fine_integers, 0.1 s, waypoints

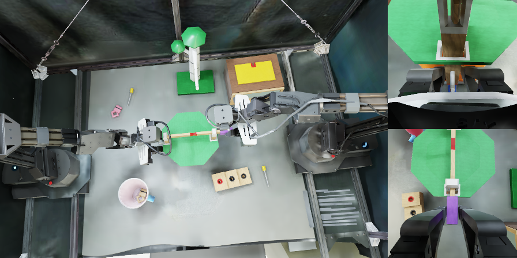R 44 -126 196, -1 47 -88, 100 2 -1, 15. L 45 70 97, -1 -80 -61, -100 0 1, 20. Camera -184 -12 1019, 28 -1 -96, -9 -100 -1
4429,-12647,19567,-19271,-19542,-4797,1542,4513,7028,9684,16718,-16642,8167,1989

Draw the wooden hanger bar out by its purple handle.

4530,-14541,19566,-19241,-19475,-4754,0,4577,7165,9486,16738,-16668,8127,0
